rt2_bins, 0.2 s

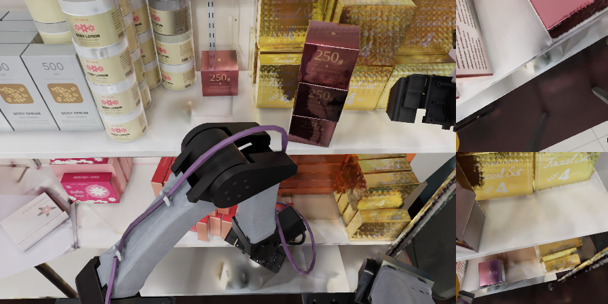R 212 -295 195, 76 -16 -63, -21 -98 1, 92. L 218 -55 -266, 44 -4 -90, -48 -85 -20, 93. Camera -152 23 498, 67 -1 -74, -2 -100 0

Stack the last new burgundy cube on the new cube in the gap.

0 127 128 127 128 128 128 0 130 106 113 97 93 148 0
